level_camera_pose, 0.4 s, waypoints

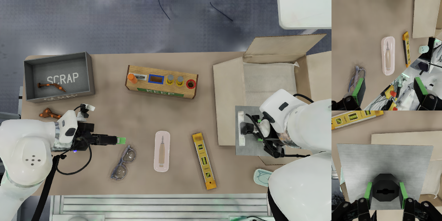R 278 642 13, -1 100 -1, 3 1 100, 49. L -174 762 -18, 76 65 -5, 65 -76 -2, 87. Camera 904, -1 99 11, 100 1 0
R569660253499600499503501600049 L456691245576565495565424498087

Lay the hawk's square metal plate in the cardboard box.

R593669258500600500501500600009 L438694245548588497588452498087
